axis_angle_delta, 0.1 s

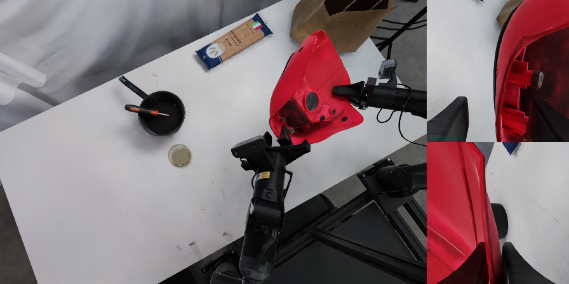R 306 -223 215, 69 62 -38, -25 -29 -92, 7. L 280 16 288, 59 -63 -51, -20 -73 66, 39. Camera 233 214 896, 17 -9 -98, -49 -87 0

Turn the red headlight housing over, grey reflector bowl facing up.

right position: 0.0 0.0 0.0; gripper: 0.0
left position: 0.2 -0.2 -0.3; rotation: -0.61 0.53 0.59 0.6; gripper: 4.0
